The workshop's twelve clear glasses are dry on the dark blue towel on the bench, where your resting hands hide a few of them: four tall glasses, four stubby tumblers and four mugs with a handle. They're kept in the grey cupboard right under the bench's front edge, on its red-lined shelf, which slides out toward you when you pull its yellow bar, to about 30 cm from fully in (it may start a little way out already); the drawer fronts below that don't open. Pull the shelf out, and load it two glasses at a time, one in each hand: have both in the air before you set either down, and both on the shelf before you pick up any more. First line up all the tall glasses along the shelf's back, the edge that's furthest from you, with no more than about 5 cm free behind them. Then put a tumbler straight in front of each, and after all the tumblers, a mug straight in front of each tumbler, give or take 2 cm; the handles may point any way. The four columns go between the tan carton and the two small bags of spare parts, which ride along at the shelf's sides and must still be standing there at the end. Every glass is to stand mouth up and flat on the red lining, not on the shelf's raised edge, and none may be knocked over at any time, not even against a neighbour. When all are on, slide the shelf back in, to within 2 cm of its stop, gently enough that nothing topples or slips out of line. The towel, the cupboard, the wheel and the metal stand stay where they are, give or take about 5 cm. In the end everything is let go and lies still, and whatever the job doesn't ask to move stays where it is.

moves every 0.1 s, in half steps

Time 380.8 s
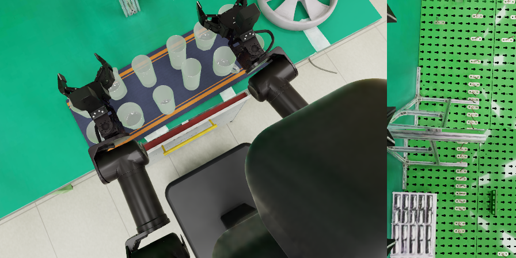C578 R514654385450486585586497550107e593651269 L419664334449494586586494551107e487652207

R505496491499498497500
R510494483499496493500 L501498498
R520490461501490487500e577500493 L501498498498502499500e469498481
R525488443499486481500e607494493 L501498498e459496475
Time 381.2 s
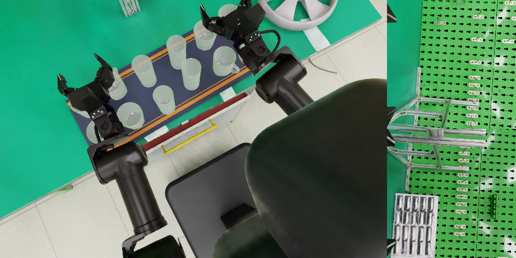C578 R517652381446490583584492554107e601651267 L419663333449495586586493551107e484652206

R527490430499484477493 L504494497495504502500
R523492426498484478493 L508492498496504500500
R524498424498484478492 L506490494496502500500e464492473
R526498425498484478495e589474483 L504494493494502499500e453490469
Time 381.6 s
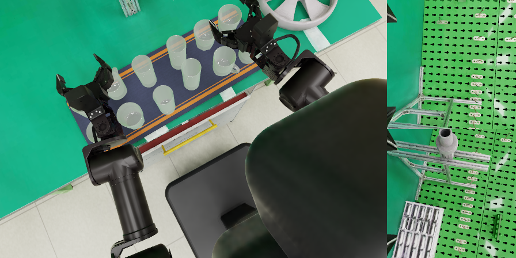C578 R521650367436500577576480563099e619648263 L419662332450499586586494550107e479651202

R527500426496484477494e587468487 L508490493493506501500
R525498427499484477500 L511488492492506498500
R523500426498484478494 L508488490492506498500
R526502428498484478500 L504484489491506500500e463486472
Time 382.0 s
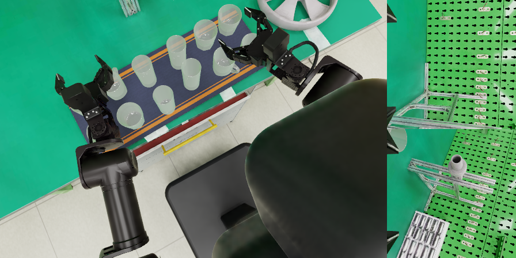C578 R526650352429511569564470571093e634642260 L421660331453504588588495547107e473649197

R525508427498484478494 L503484486489506499500e459484470
R524512429496484477500 L506484485488506500500
R522520428496484477494 L506486485492506498500
R521522429498484478500 L502488485492504498500
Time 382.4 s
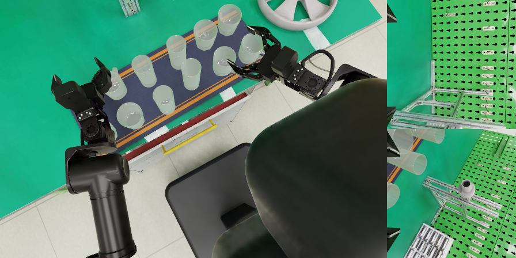C578 R530652338424523561551463578087e645634258 L422658328457512589590497544107e468647192

R520534431496484477494 L500488484489504499500
R518538435496484477500 L500486484489506499500
R513546439498484478494 L497484480489506499500
R511552440498484478500 L498488478490506497500
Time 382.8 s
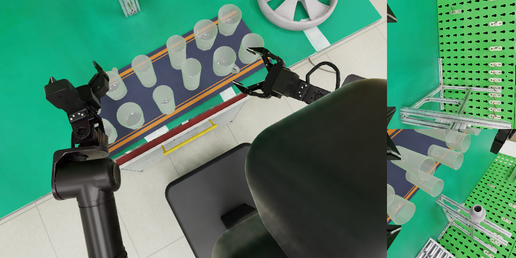C578 R533660326423535553536457583081e653627259 L422656325461520590592499540107e464645189

R508560445496484477495 L498488478490506497500
R505562450496484477500 L496490477489506499500
R500566459496484477494 L494490478489506499500
R499570465496484477495 L492492477488506498500
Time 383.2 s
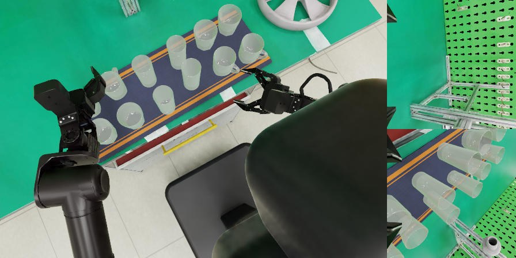C578 R534673317424549543520454587076e654625262 L422655320465528589593500536107e460642186

R495570472498484478494 L492492477488506498500
R495570476498484478500 L491490479489508499500
R492570482498484478494 L491494479489508499500
R493570484498484478500 L488496477488506498500
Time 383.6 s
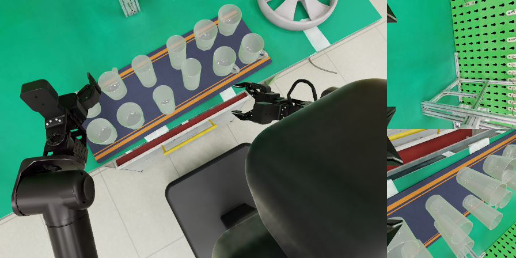C578 R534686313428560535504454588071e652627267 L421655316470535589595501532107e456639184

R490570485497484480494 L490496476488506498500
R489570487497486480500 L489492478489506499500
R489570487500486479494 L491492479489506499500
R490570485500484479500 L488494480489506499500
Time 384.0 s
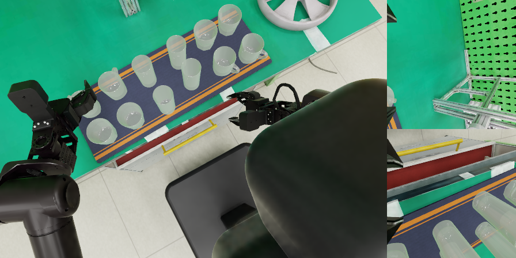C578 R532702309435572526486456589064e645633272 L419655311475545586596501527107e451635182

R490570485497484480494 L488492480489506499500
R489570487498486478500 L489492478488506498500
R489570487498486478494 L491492479488506498500
R488570484497484480500 L488492480489506499500
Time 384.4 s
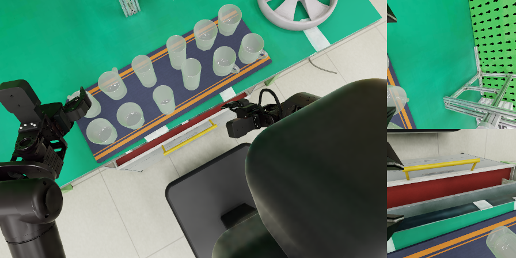C578 R531715306444581518472460587059e638637276 L418655307479552583597501523107e447632182

R489570487500484479494 L488492480489506499500
R489568487500484479500 L488494480488506498500
R484568487497486480495 L488494480488506498500
R484570491499486481500 L487494479489506499500
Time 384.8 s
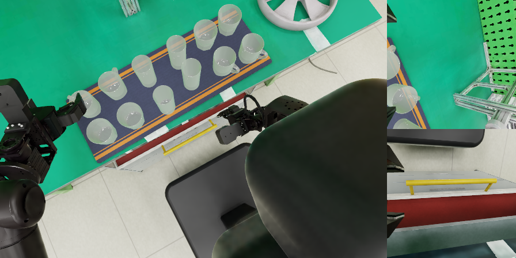C578 R530732303456589511455468583052e627642279 L416654302485560579598501518107e442627182

R478568495500490491500 L487496479489506499500
R477568496 L488498480490506497500
R479568500 L491496483492504498500
R479560500 L491496488494502499500
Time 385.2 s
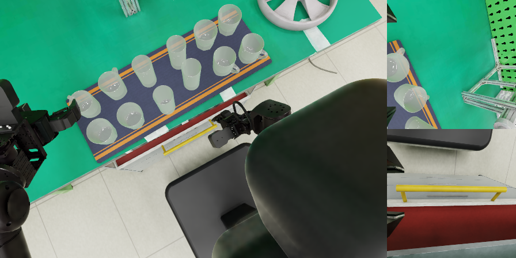C578 R526745302458590510452469582051e618646279 L415654299489565575599500514107e439623181

R482542499 L495498493496502500500
R483532502 L496498495
R485528503 L498500495497502498500
R485526503 L498500495
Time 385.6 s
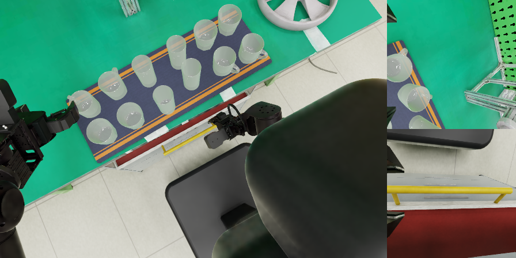C578 R524751302458590510452469582051e612648278 L415654298490567574599500513107e437622182

R487522502 L497498498
R490516501 L499500497
R492512502 Le491488495
R492510502 Le490486497
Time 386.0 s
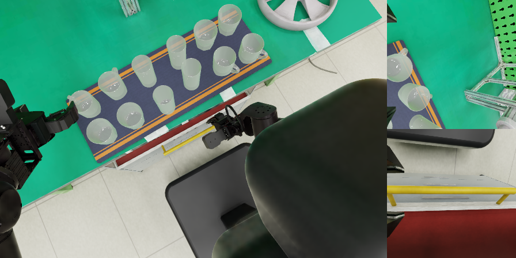C578 R522756303458590510452469582051e608648278 L414653297491567574599500513107e437621181

R490512501 L496502495497500501500
R490512501
R490510501
R493504501
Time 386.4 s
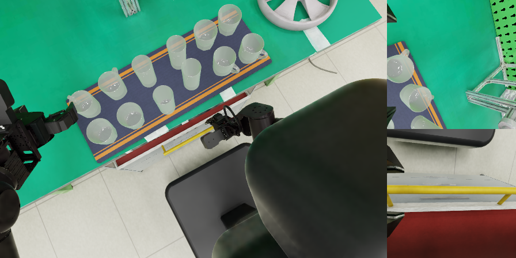C578 R521758303458590510452469582051e605649278 L414653297491568573599500513107e436620181

R496500500
hold
hold
hold
R496506500 L503500502
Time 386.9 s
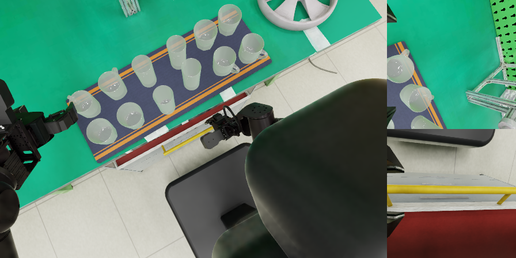C578 R521758303458590510452469582051e604649278 L414653297491568573599500513107e436620181

R495514497 L507502504498500499500
R489532496500502500487 L515504510
R483548493498502499487 L521506516497502501500
R481550497499500497483 L531508522496502500500
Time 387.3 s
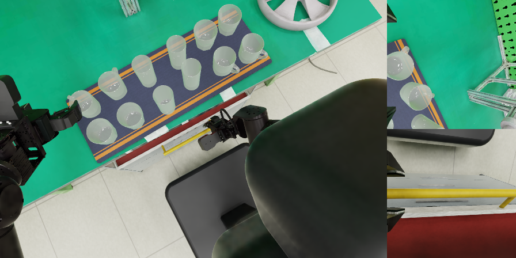C578 R518765302458590510453469582040e597650277 L417655299490569571599501513107e436621184

R479544504501500498489 L537508525
R491526495500500500493 L539508529497502498495e495504529
R504512484 L540510527497504498495e492498530
R515506476 L533508527496502500494
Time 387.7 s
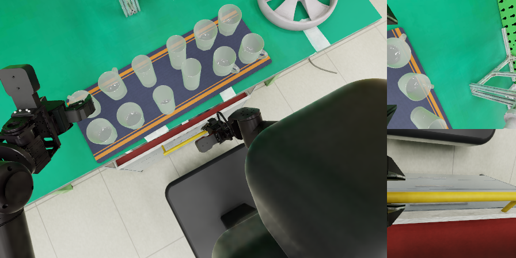C578 R516769301458590510453468582031e589650276 L424657303492572569599500512103e435622190

R521504470 L537508528
R531504453496500495500 L541508530498502499500e498504533
R538506439494500494500e543504492 L539508529497504498500e492496530
R544508429491498495500e546502491 L534510526496502500500
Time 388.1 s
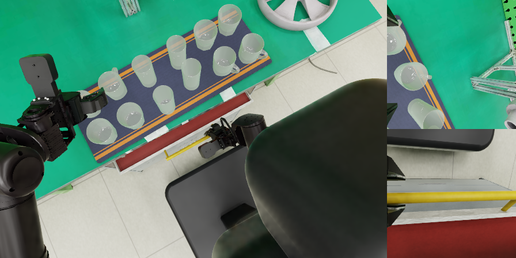C578 R520769294459591510453470583031e596650274 L431659309492573568599500511101e436624197

R546508425492496493500 L536508527496502500500
R548508422490498492500 L542510528496504500494e498500536
R549508420488498493500 L538508530496502500494e493492533
R550508418488498493500 L536510527496502500494
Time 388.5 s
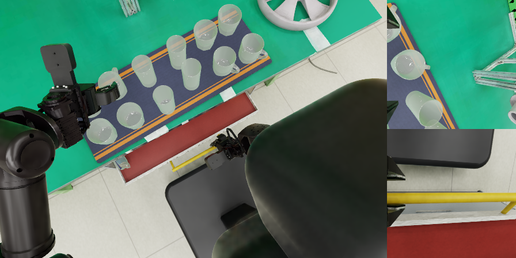C578 R527769282461592505452475584031e603651271 L438662314493576565599500510095e436625204

R551508421490500492500 L535508528
R551506421490500492500 L540510527497502498500
R552506419490498492500 L540510527e501496535
R551506421490498494500 L539508529496502500500e495488534
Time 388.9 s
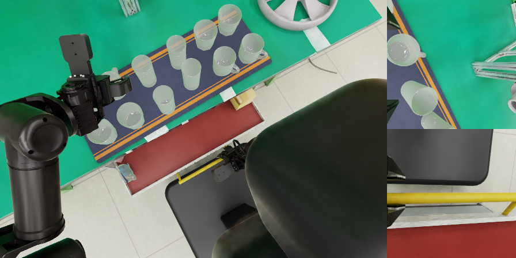C578 R534769269464593500451481585031e610651267 L446664319494577563600500510094e438626211

R550506422490498494500 L534510526495502502500
R550506422490500492500 L537508528496502500494
R550506422490500492500 L542510528497504498494
R551506421490500492500 L540510527497504498494e504494534
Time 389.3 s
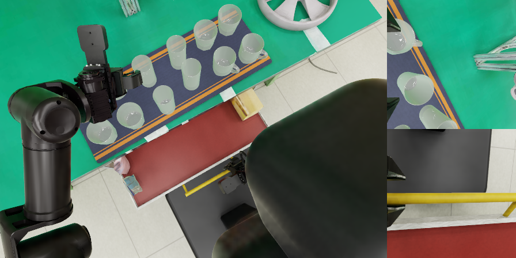C578 R541769257466594496451486586031e614650262 L453666324495579561600500508088e440626218

R553504422490498492500 L536510527e502490533
R549504424492498493500 L532508525496502503500
R543504435492500493500 L531508522
R536504447493500496500 L529504518498502499500
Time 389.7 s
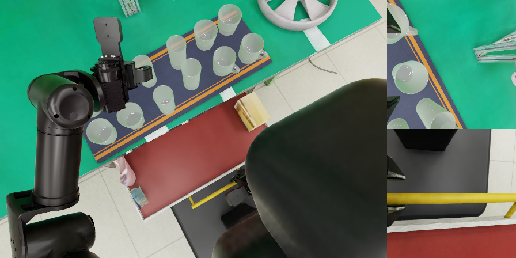C578 R548770245469595492450491586031e618649258 L459668328495581559600500508087e441626224

R530502457493500496500 L520504513e497490517
R528502465496498495500 L515502510e492486514
R525502468496498495500 L508502507497502501500
R523502471 L506502506
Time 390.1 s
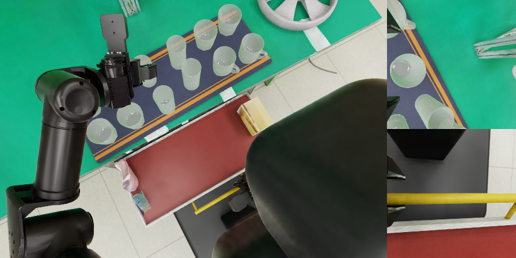C578 R551769240470595490450493586031e620649257 L461669330496581558600500507087e441624226

R521502475 L507500508
R519502478 L509500505
R519502478497500496500 L506500506
R519502478 L506500506
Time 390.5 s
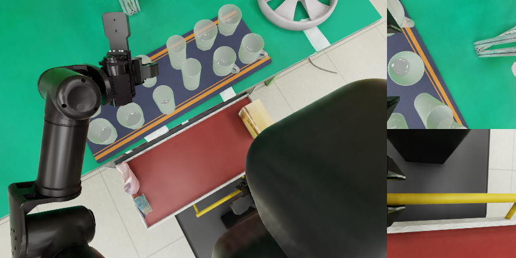C578 R552769238470595489450494586031e620649256 L462669330496582558600500507087e441624227

R519502478 L507500504
R516504484 L505500503e494492506
R513502489 L503500502e494490503
R512502491
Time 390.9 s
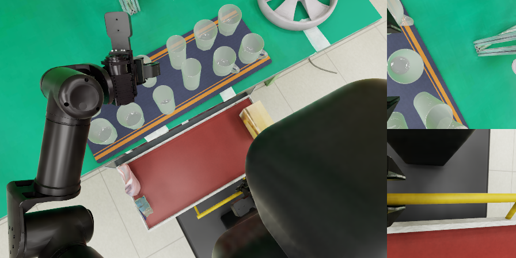C578 R553770236470595489450494586031e621648255 L463670331496582558600500507087e441624227

R511502492
R511502492
R511502492
R509502491
R507502495
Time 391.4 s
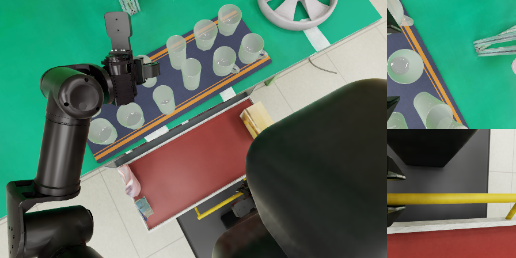C578 R554770235471595489450495586031e621648255 L463669331496581558600500507087e441624227

R505502498
hold
hold
R499498506498500499505
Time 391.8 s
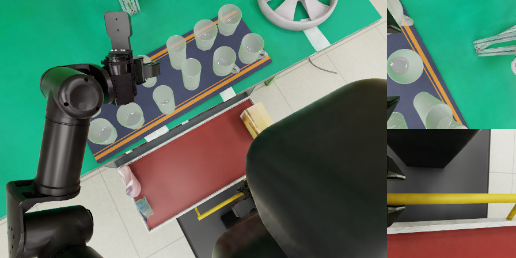C578 R554770235471595488450495586031e621648255 L463669331496581558600500507087e441624227

R496492511498500499505
R497476517500500500507
R497462519501500503505
R501432528502502505506
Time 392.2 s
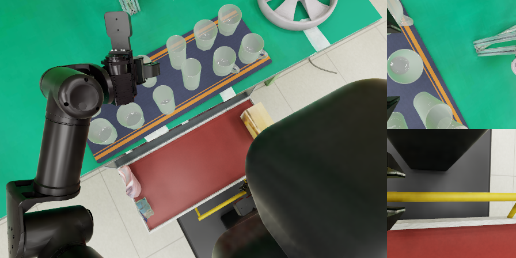C578 R557764237473595487449498586039e626646257 L463669331496581558600500507087e441624227

R505412540
R495404566498512515506
R485404585497522526505
R486408604499526527507
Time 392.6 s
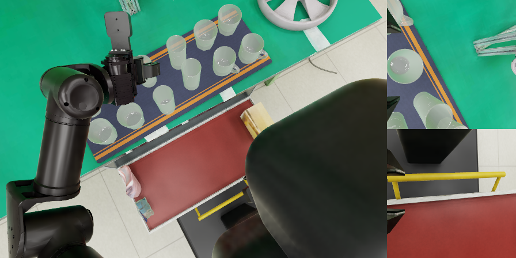C578 R558749246465593487457496590044e639639263 L463669331496581558600500507087e441624227

R485408601499526527505
R483406600499526527506
R486406600499526527505
R485406601499526527507
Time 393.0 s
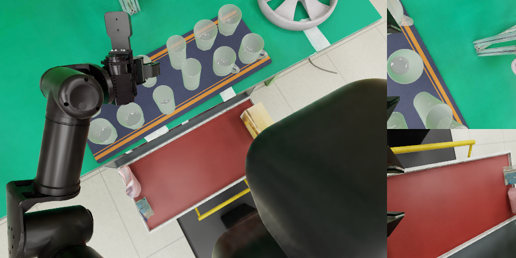C578 R556729266445583492477495597052e652626269 L463669331496581558600500507087e441624227

R488408601499524527505
R488408601499524527506
R488408601499526527500
R481406599499526527506
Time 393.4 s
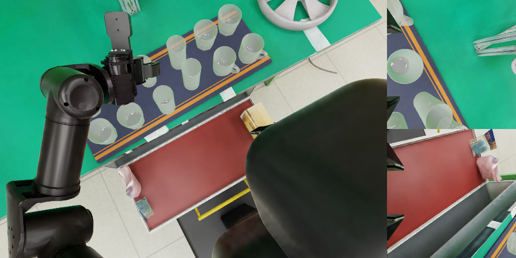C578 R554711284430572500497497600058e658616275 L463669331496581558600500507087e441624227

R478406598500524525505
R467408596500524525507
R457410595499524527505
R444416588499526513506e495508504
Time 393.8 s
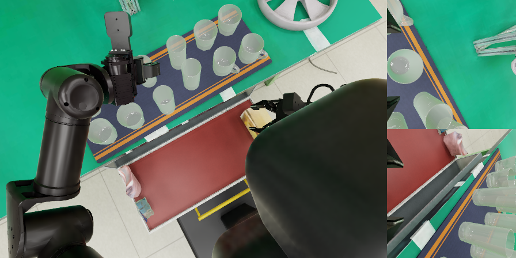C578 R548696301422562511515501599065e660611279 L463669331496581558600500507087e441624227

R438422582499526497500e484524507
R430422569500522496505
R433430563503518495500
R432440556503516495500
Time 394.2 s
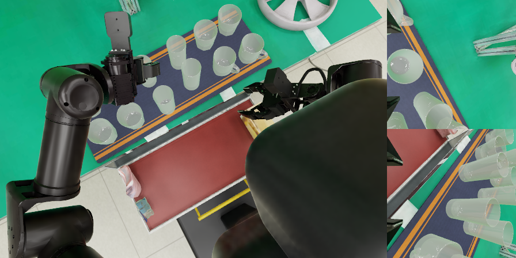C578 R539686312430569519530503595070e654619281 L463669331496581558600500507087e441624227

R428440556503516495500
R425442552502516497505
R423442549502516497505
R422448546502518497506
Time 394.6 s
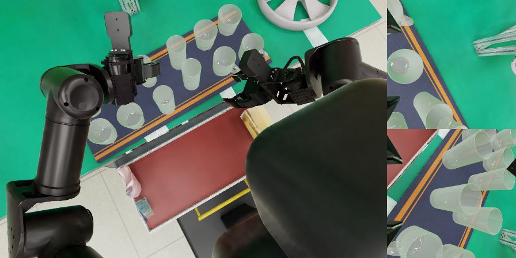C578 R527680319439575525540503591074e638633284 L463669331496581558600500507087e441624227

R419450547502518497500
R420454545500518496500
R425456541500516496500
R444464531500512500500e419510531
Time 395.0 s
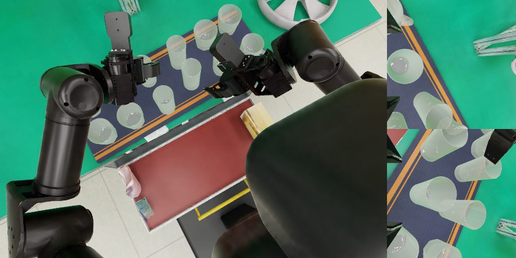C578 R515675324446579529550502587076e613644286 L463669331496581558600500507087e441624227

R456468526500510500500e448494535
R468480528503510495500
R462478523501508498500
R466480516500506500500e467490527
